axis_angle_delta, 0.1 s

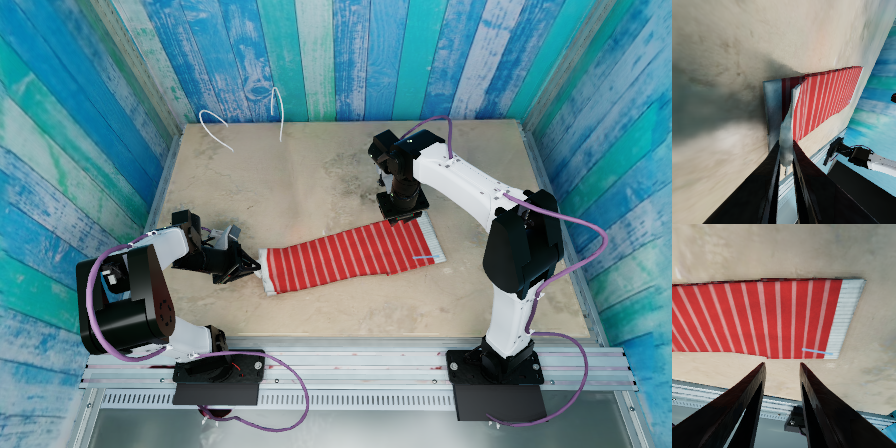R 312 -106 128, -1 -1 -100, 26 -96 1, 30. L 225 245 50, 15 -67 -72, 22 -69 69, 11. Camera -108 22 852, 49 2 -87, 1 -100 -2

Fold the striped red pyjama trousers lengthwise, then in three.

right rotation: -0.02 0.00 1.00 0.1; gripper: 3.0
left position: 0.3 -0.5 -0.2; rotation: -0.81 -0.56 -0.18 6.3; gripper: 0.0
